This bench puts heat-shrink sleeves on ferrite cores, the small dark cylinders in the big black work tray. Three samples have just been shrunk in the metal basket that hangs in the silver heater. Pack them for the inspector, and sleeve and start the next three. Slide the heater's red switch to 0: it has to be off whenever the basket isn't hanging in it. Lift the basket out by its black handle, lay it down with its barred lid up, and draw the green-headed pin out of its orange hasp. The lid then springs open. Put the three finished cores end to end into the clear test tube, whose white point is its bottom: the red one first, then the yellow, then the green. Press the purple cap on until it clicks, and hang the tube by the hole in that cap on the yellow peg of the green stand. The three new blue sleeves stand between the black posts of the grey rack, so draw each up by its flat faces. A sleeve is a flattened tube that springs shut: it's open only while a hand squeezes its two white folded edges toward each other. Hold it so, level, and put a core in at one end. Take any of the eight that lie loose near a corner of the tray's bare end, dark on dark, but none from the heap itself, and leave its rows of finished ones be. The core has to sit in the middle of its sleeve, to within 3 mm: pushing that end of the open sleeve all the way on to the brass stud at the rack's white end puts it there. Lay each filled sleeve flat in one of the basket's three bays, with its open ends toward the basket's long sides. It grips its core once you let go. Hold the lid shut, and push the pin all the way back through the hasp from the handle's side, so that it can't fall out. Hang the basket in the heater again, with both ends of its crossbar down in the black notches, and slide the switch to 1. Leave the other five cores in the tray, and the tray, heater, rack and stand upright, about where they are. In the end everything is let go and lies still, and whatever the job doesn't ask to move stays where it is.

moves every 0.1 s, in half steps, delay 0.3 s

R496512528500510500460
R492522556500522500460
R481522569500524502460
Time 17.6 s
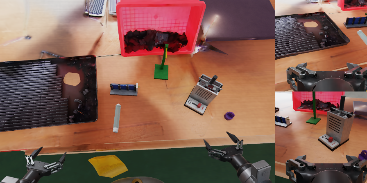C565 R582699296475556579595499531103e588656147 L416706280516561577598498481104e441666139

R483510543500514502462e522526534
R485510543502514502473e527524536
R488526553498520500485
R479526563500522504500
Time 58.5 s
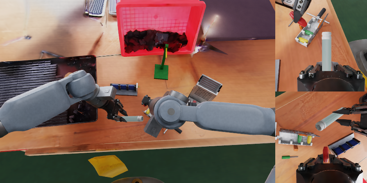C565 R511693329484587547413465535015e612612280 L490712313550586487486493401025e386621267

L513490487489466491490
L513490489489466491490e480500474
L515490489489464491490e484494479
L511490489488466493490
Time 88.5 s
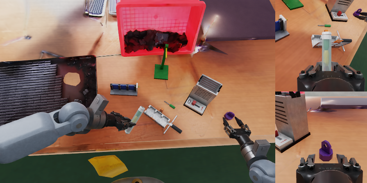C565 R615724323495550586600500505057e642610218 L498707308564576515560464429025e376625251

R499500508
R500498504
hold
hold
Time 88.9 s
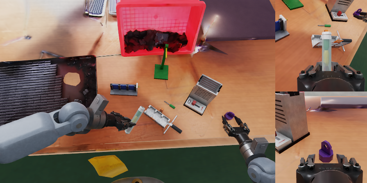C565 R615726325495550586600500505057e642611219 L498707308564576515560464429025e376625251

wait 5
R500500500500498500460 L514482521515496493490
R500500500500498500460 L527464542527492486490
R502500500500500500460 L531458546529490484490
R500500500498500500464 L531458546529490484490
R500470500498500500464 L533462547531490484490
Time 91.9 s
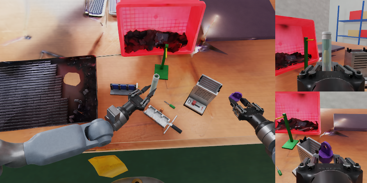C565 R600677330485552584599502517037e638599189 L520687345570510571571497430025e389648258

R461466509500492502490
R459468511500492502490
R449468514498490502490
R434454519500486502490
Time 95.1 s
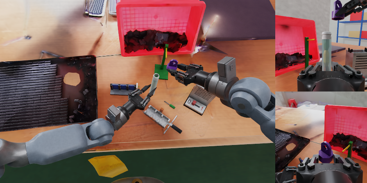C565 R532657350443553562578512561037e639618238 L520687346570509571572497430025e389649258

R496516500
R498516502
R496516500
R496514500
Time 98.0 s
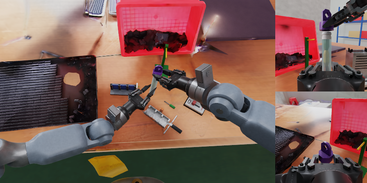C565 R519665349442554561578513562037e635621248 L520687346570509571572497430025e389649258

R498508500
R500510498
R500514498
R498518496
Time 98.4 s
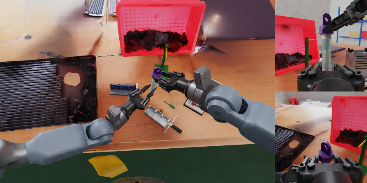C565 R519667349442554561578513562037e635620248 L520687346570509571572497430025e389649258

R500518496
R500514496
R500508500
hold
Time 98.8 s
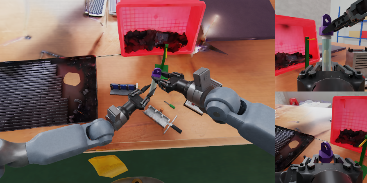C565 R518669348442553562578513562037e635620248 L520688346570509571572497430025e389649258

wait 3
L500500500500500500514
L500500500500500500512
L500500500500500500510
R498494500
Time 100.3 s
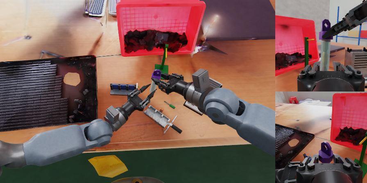C565 R518670348442554561578513562037e635620248 L515687343570511571571498430035e386647256

L461512517492518529500
L472516520490520529500e488464501
R514512523 L476516524490518527500e495474508
R529526546500500498490 L474510528492514523500
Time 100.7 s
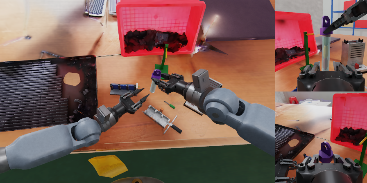C565 R518670348442554561578513562037e635620248 L511689340574523563565502424035e381640252

R534532551 L480508523495510518500
R534536549498500496490 L484508521495512518500
R534538553498498494490 L485516517492514521500
R536536551 L482510523494510520500
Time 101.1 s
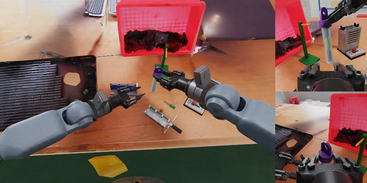C565 R522673355442554561577512562037e634621250 L507693343576541551552508415035e380633255

R534532551498502496490 L485512519494512520500
R536534555500500496490 L483516517492516521500
R534532549 L482510521494512520500
R524520528 L478514524494512522500
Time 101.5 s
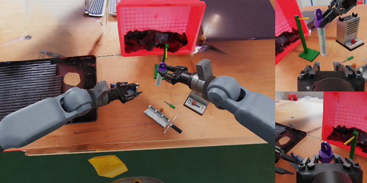C565 R527679364443556560577510563037e632622253 L505696345574555540542509410035e382628260

R509510509 L478522522490518527500
R500506498 L476518530490518529500
R500506498 L473516534492518529500e546466550
R502506498e500488504 L472520530492518531500
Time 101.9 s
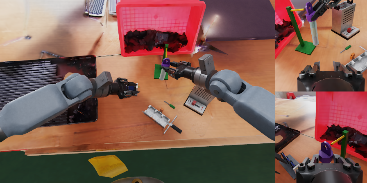C565 R531682370444556561577509563037e631623256 L502700348568568527528509405035e388623267

R502504498e500488504 L471520532490516531500
L474514530492516527500
L474514528494512522500
L478512522495510518500
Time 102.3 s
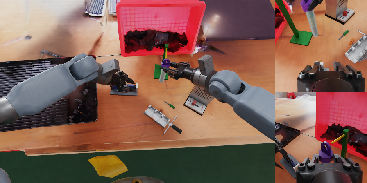C565 R531683370444556560577509563037e631622256 L498703351556581514514507401035e396617276

L487508515497506512500
L491504515497504510500
L487506509497506510500
L489506511497506510500e533478517
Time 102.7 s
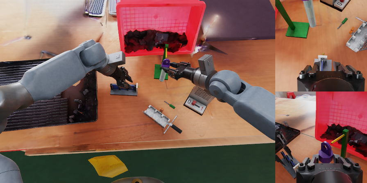C565 R531683370444556560577509563037e631622256 L495706355545589505504504400035e407612283

L487506511497506510500e533480515
L489504513497506512500
L489504513497504510500
Re498490506 L493502510
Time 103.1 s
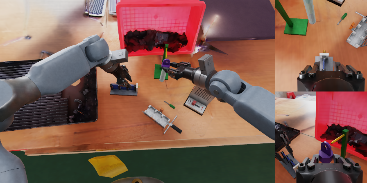C565 R531683370444556560577509563037e631622256 L493707356538592500498501400035e413609287

Re498490506 L492502505
L496500502
L496500502
L496500502
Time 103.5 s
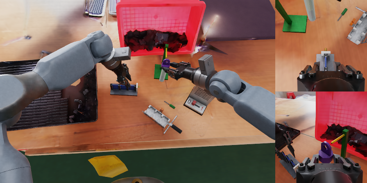C565 R531683370444556560577509563037e631621256 L493708358534594498496499400035e418608289

L496500502
hold
hold
hold
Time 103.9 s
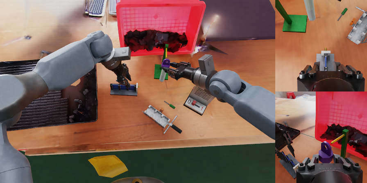C565 R531683370444556560577509563037e631621256 L492708358534594498496499400035e418608289

hold
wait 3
R499502510 L506516500500500500487
R501502518 L510532499500500500487
R499502514 L516546495500502500490
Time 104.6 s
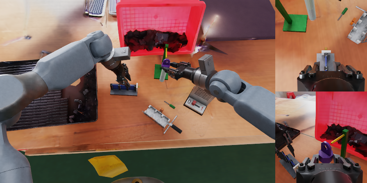C565 R531683370444556560577509563037e631620256 L492708358534594498496500400035e418608289

R500502504 L518546495
R499502508 L512528497
R501504518 L506512498
R502504524 L504502500
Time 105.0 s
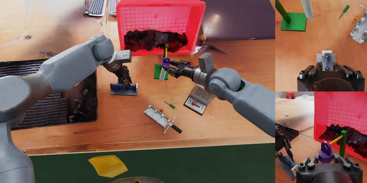C565 R532683372444556561577509563037e630621258 L494714358534594499496500400023e419611289

R504504524 L504502498
R502504524 L506502496
R502506524502500498490 L506502496
R502506520504500498490 L504502496
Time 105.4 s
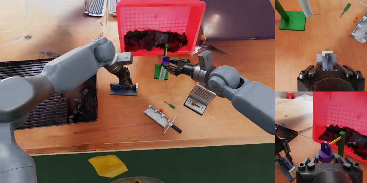C565 R532684376443556560577509563037e629621260 L494716358534594499496500400023e420612290

R503506516 L502502498
R501506512502500498490
R499506512504498498490
R499506510
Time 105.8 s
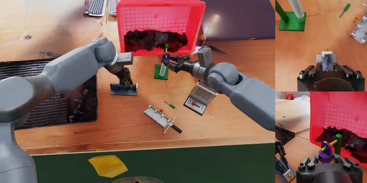C565 R532684380444555562577508563037e627622262 L495716358534594498496500400023e420612290

R501508510502500498490
R501506508
R500506504
R500506500
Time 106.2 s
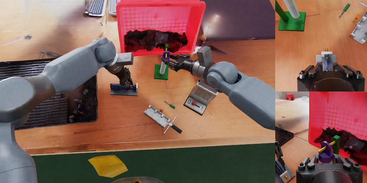C565 R532684382444554563577506564037e626622263 L495716358534594498496500400023e420612290

R498504498
R498504498
R498504498
R496502498
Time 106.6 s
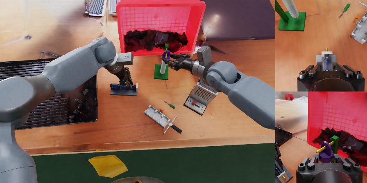C565 R533685383444554563577505563037e626622264 L495716358534594498496500400023e420612290

hold
hold
hold
hold
hold
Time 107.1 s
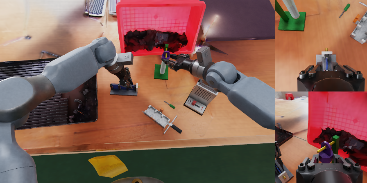C565 R532685383444554563577505564037e626622264 L495716358534594498496500400023e420612290

R500500500500500500520 L500500500500500500477
R500500500500500500520 L500500500500500500477
R500500500500500500518 L500500500500500500487
R500502500500500500506
hold
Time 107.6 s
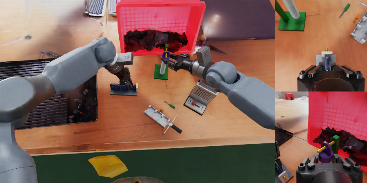C565 R532685383444554563577505564050e626622264 L495716358534594498496500400002e420612290

hold
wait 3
R517486483 L500472500
R533470466 L500444500
R533446458502498500500 L500420504498494496498
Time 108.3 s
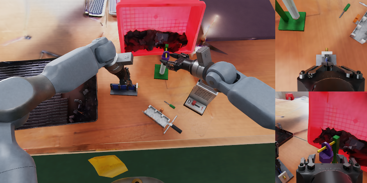C565 R532685383444554563577505564055e627622262 L495716358534594498496500400002e420611290

R517432457504496500500 L500418504497488492498
R494426467508492499500 L498446502497484490498
R476426476510488497500 L498474502495480488498
R469430482508488497500 L496494500493480487498
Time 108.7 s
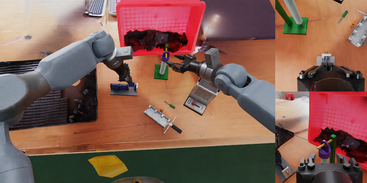C565 R538679377444554563577505564055e631619257 L495705358536593498499499400002e418608289

R460450475514484495500 L496496502493478483498
R446468468521478494500 L496492502491474481498
R458488471512484497500 L494496500493482487498
R458500471512484495500e500514500 L498496500495482488498
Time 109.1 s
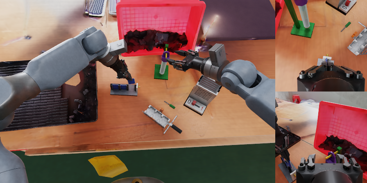C565 R533664372440550562571496571055e633616253 L495699359546589501514494401003e412608286

R446508466519478491500e498520502 L500492502493474483498e471504484
R456510471512484497500 L492498499493482489498e481492489
R458516473512484497500 L490500497493484491498
R452522470519480493500 L498490502493478485498
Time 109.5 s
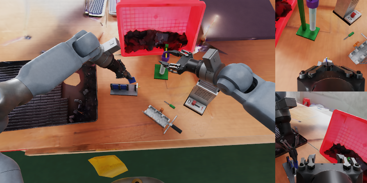C565 R525663367435547560561485578055e633617253 L495698360554584504527488404003e407611283

R458526469510482495500 L492498501495482488498
R464536473508486497500 L496500498495484490498e483494487
R464544477514484495500 L500494500493480487498e481488487
R462556471510484495500 L490496501495480490498
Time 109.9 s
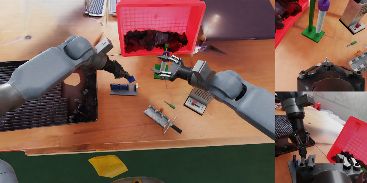C565 R516666361429543556550475583055e632620254 L494697360560580509538481410003e402612280

R473558482508490497500 L492496501495482488498
R479564488506492496500 L498496496493480485498
R483572489504494496500e487538509 L496496498493480487498e483492487
R494542496e492530501 L498498496494490494498e494476496
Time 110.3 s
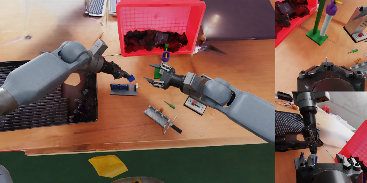C565 R508675356424539552540464585055e630623257 L493696361566574515549473417003e397612277

R488530505 L496498500498492496498
R479522514502498500500 L498496502498490494498
R475526512 L496498498497490492498
R485524511 L498498500496492494498e496484498
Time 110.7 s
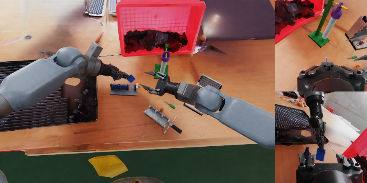C565 R505686355424540551537462585055e627629260 L493695362569570520555466424003e394612275

R487518509 L498498500496492496498e500476500
R490516505 L496498500498494498498
R494514506502500498500
R494512504 L496500500498496498498
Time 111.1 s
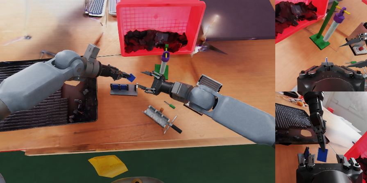C565 R501689356423539550536462585055e625631263 L493695362571567522558462428003e393612274

R496506502 L496502500e502482502
L496498500495486490498e491490491
L496492502493476483498
L492494501491470481498
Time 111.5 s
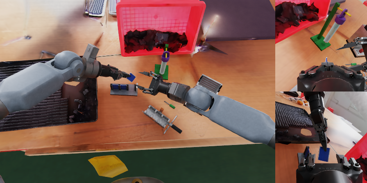C565 R499691357423539551536461585055e623632264 L493695362571566524560460430003e393611273

L496496498489470481498
L500496494493484487498
L501500492
hold
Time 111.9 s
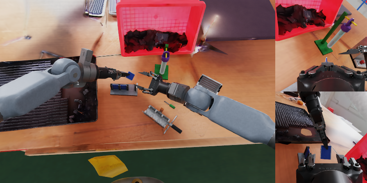C565 R499692357423539551536461585055e623632265 L492693363573559534566450444003e389611270

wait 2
R489508509500500502494
R481514517500500502494
R477516516498498502495
R485510513
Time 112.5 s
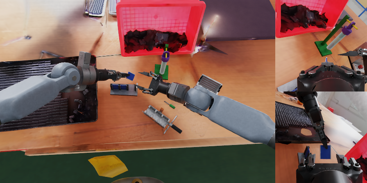C565 R498692358423539551536461585054e622633266 L492693363574557536566447447003e388613268

R487506511
R487504507
R487504507
R489506507
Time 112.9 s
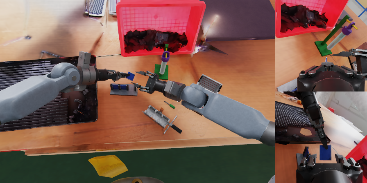C565 R495695361423539550535461585050e619635269 L492693363574557536566447448003e387613268

R488506505
R488506505
R492504503
R498502502
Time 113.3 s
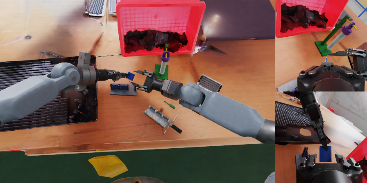C565 R492696362423539550535461585050e617636270 L492693363574557536566447448003e387613268

hold
hold
hold
R498500500500500500460
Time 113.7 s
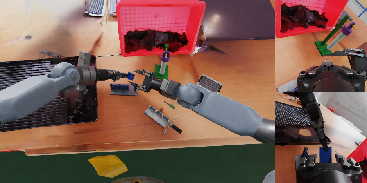C565 R492696363422539550535461585050e616636271 L492693363574557536566447448003e387613268

R498500500500500500460
R500500500500500500461
R500500500500500500466
R500500500500500500466
R500500500500500500466
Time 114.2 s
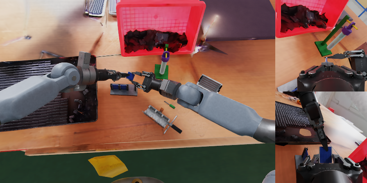C565 R491696363422539550535462585034e616636271 L492693363574557536566447448003e387613268

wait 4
L502500500500500500522
L502500500500500500522
L500500500500500500517
R498500500500500500475
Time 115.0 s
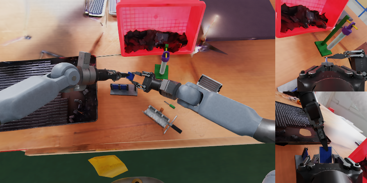C565 R491696363423539550535462585034e616636271 L492693363574557536566447448004e387613268

R498500500500500500475
R500500500500500500475
hold
L475488490502502502500
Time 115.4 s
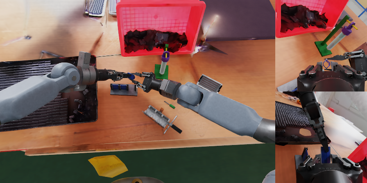C565 R491696363423539550535462585026e616636271 L492693363574557536566447448023e387612268

L452474478502504504500
L457480485
L461506485506512506500
L448528478507522513500
L434528491505516512500
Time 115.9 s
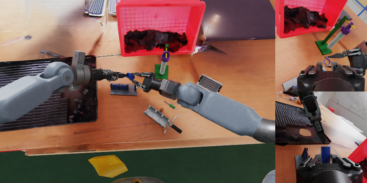C565 R491696363422539550535462585026e616636271 L485689361574558536567448446023e384610265

L434522493507516513500
L433526487509522513500
L436526491507516511500
R503502492499496490490 L436526493509516513500
